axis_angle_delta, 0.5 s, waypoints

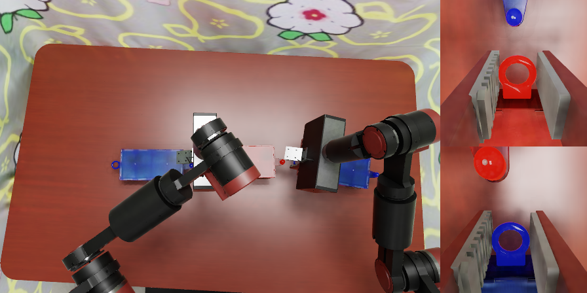R 395 -175 63, 4 17 -98, 98 -19 1, 21. L 394 41 72, 0 8 -100, 100 0 0, 21. Camera 294 2 805, 18 0 -98, -1 -100 0

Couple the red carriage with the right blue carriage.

right position: 0.0 0.1 0.1; rotation: 0.00 0.00 1.00 10.4; gripper: 0.0
left position: -0.1 0.1 -1.0; rotation: 0.77 -0.20 0.60 0.5; gripper: 0.0
